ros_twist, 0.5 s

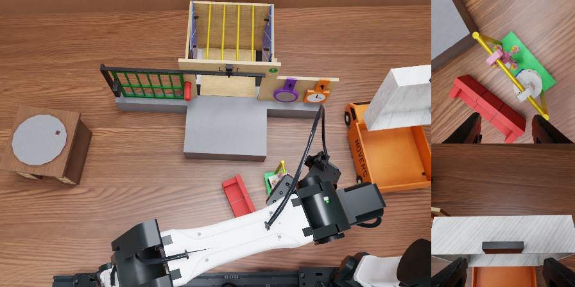R 340 -392 331, 64 5 -77, 9 -100 0, 59. L 171 -116 167, 39 1 -92, -54 -81 -24, 36. Camera 32 31 893, 33 0 -94, -2 -100 0

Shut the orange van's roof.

right_twist: {linear: {x: 0.000, y: 0.000, z: 0.000}, angular: {x: 0.00, y: 0.00, z: 0.00}}
right_gripper: {position: 0.060}
left_twist: {linear: {x: 0.014, y: 0.025, z: -0.004}, angular: {x: 0.22, y: 0.12, z: -0.67}}
left_gripper: {position: 0.036}
